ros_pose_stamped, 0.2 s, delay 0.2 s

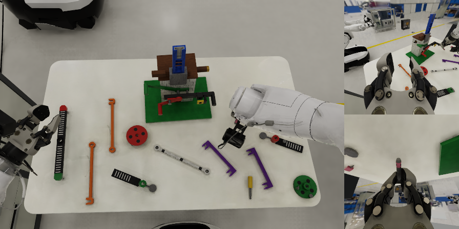R 537 -216 55, 29 -18 -94, 53 85 0, 9. L 469 356 281, 80 -59 -3, -59 -80 0, 41. Camera 186 53 897, 39 -2 -92, -6 -100 0
right_pose: {position: {x: 0.5374, y: -0.2165, z: 0.0553}, orientation: {x: 0.274, y: 0.946, z: -0.047, w: 0.167}}
right_gripper: {position: 0.0092}
left_pose: {position: {x: 0.4692, y: 0.3556, z: 0.2809}, orientation: {x: 0.682, y: -0.226, z: 0.661, w: 0.216}}
left_gripper: {position: 0.0408}

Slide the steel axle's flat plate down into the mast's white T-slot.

right_pose: {position: {x: 0.5377, y: -0.2158, z: 0.0619}, orientation: {x: 0.271, y: 0.947, z: -0.034, w: 0.169}}
right_gripper: {position: 0.0000}
left_pose: {position: {x: 0.4692, y: 0.3558, z: 0.2811}, orientation: {x: 0.683, y: -0.225, z: 0.661, w: 0.216}}
left_gripper: {position: 0.0396}
